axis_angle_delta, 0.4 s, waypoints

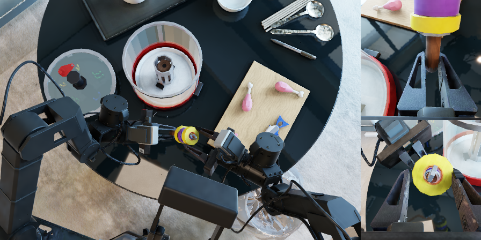R 332 19 165, 17 95 -25, 96 -21 -17, 45. L 332 76 99, 34 -85 -40, -94 -28 -21, 15. Camera 239 19 960, 15 6 -99, 34 -94 0

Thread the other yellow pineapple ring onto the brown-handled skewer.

right position: -0.1 0.4 -0.4; rotation: -0.22 0.77 -0.60 0.3; gripper: 5.7
left position: 0.2 0.0 0.4; rotation: -0.17 -0.98 0.05 0.9; gripper: 0.0
